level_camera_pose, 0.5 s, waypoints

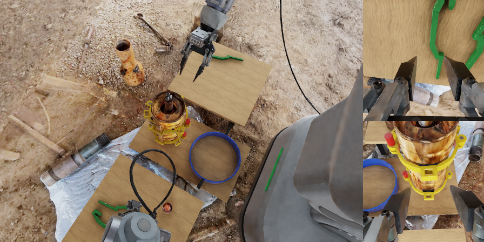R 21 566 386, -38 73 -57, -87 -8 48, 50. L -177 732 -23, -30 94 16, -35 5 -94, 33. Camera 917, 0 93 37, 100 0 0
R505642347462573443413492548050 L456683244470594516465505406033

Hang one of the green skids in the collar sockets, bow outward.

R505642347462572442413492548050 L455692243466593514461500408032
